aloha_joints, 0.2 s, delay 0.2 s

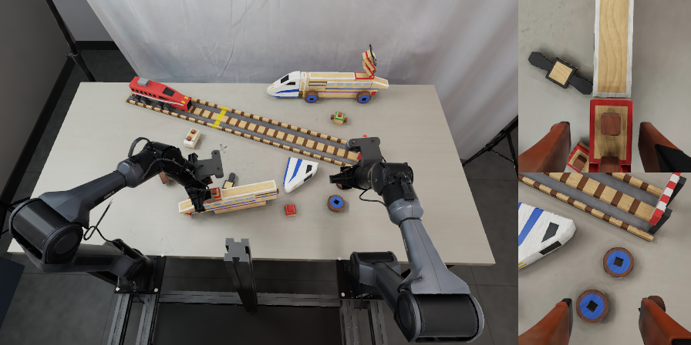R joints -5 57 -36 5 46 -6, 228 -276 171, 50 5 -87, 11 -99 0, 51. L joints -34 78 -46 -17 49 54, 200 115 124, 11 -31 -95, -97 -23 -4, 50. Camera -192 -49 903, 50 3 -86, 3 -100 -2
[-0.601, 1.354, -0.794, -0.295, 0.863, 0.945, 0.50, -0.088, 0.992, -0.621, 0.081, 0.799, -0.113, 0.51]

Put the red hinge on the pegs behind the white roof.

[-0.727, 1.481, -1.118, -0.156, 1.071, 0.730, 0.52, -0.088, 0.992, -0.621, 0.081, 0.799, -0.113, 0.51]
